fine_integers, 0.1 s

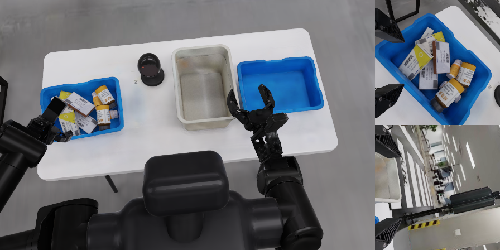R 462 -236 289, 98 17 2, 17 -96 -23, 104. L 428 428 158, 46 -1 -89, -60 -75 -29, 76. Camera -43 -14 1296, 35 -2 -94, -10 -100 -2
46205,-23609,28903,-20194,607,-20121,10420,42827,42801,15775,-27192,10408,-6642,7647

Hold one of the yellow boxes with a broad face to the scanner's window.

46205,-23609,28903,-20194,607,-20121,10420,43438,42797,12867,-28762,6351,-7638,7586
